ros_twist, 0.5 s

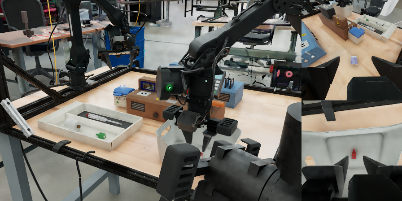R -243 -171 45, 0 0 -100, 8 100 0, 35. L 97 297 107, -55 -53 -65, -70 72 0, 79. Camera -844 -372 426, 81 45 -38, 49 -87 -1

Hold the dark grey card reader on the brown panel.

right_twist: {linear: {x: 0.000, y: 0.000, z: 0.148}, angular: {x: 0.00, y: -0.01, z: -0.01}}
right_gripper: {position: 0.080}
left_twist: {linear: {x: 0.000, y: 0.000, z: 0.000}, angular: {x: 0.00, y: 0.00, z: 0.00}}
left_gripper: {position: 0.079}
